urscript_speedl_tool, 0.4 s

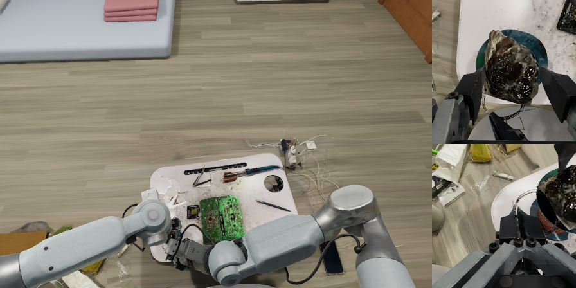R -169 891 142, -67 71 21, 31 0 95, 2. L -170 877 207, -4 99 14, 95 -1 30, 53. Camera 1219, 0 84 55, 100 0 0

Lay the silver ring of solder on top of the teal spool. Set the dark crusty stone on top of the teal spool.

speedl(in_tool([0.000, 0.000, 0.000, 0.00, 0.00, 0.00]), a=5) # right
rq_move(255) # right
speedl(in_tool([-0.001, -0.001, 0.006, 0.00, 0.00, 0.00]), a=5) # left
rq_move(223) # left
